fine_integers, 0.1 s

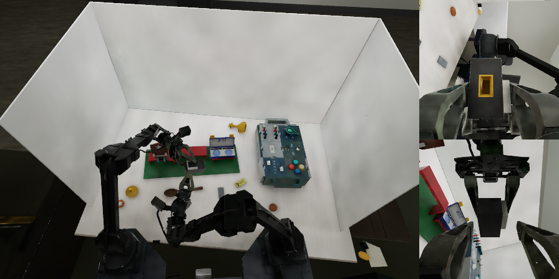R 237 47 227, 97 -21 9, -12 -17 98, 64. L 300 30 228, -66 -73 -19, -12 -15 98, 51. Camera -167 -8 1059, 57 -4 -82, -6 -100 1
23709,4747,22718,13501,8926,12377,6385,30010,2980,22826,16819,-6338,-5455,5108

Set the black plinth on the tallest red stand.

22665,5021,22150,13411,9002,12286,6502,30011,2975,22838,16811,-6322,-5471,909
